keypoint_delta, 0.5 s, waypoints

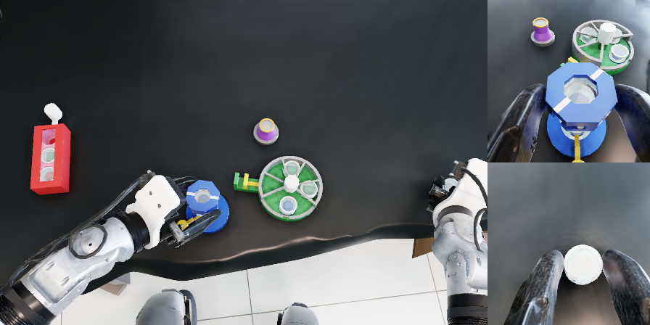R 340 699 216, 33 66 68, 89 1 -45, 27. L -63 637 179, 72 47 52, 60 -2 -80, 47. Camera 723, 0 94 35, 100 0 0

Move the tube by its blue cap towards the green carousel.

R500501500521499489473499514 L503505502475495536530493464
